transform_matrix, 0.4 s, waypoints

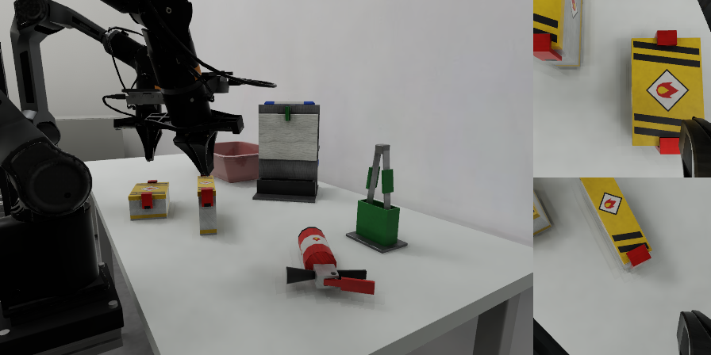R 207 -227 143, 33 26 -91, 62 -79 0, 0. L 200 62 120, -16 -41 -90, -93 37 -1, 0. Camera -6 -723 243, 53 82 -22, 84 -55 0
right matrix: 0.714 0.615 0.335 0.207 0.558 -0.788 0.258 -0.227 0.423 0.003 -0.906 0.143; gripper: 0.000
left matrix: -0.337 -0.928 -0.159 0.200 -0.832 0.373 -0.410 0.062 0.440 -0.006 -0.898 0.120; gripper: 0.000

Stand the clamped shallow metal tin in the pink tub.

right matrix: 0.715 0.615 0.332 0.206 0.558 -0.788 0.259 -0.227 0.421 0.000 -0.907 0.142
left matrix: -0.337 -0.928 -0.158 0.200 -0.832 0.372 -0.411 0.062 0.440 -0.007 -0.898 0.120; gripper: 0.041
